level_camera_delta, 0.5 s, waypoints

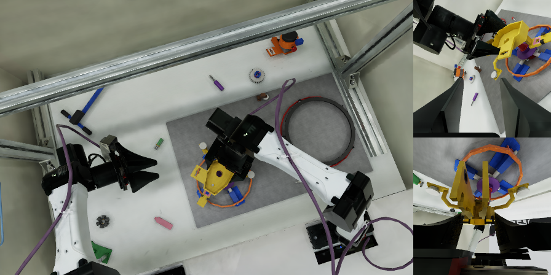R 43 826 59, -18 96 -21, 86 5 -51, 70. L -144 746 60, 87 32 37, -4 80 -61, 50. Camera 956, 0 98 19, 100 0 0

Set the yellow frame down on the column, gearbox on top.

R517495492499501495459 L500500500500500500499
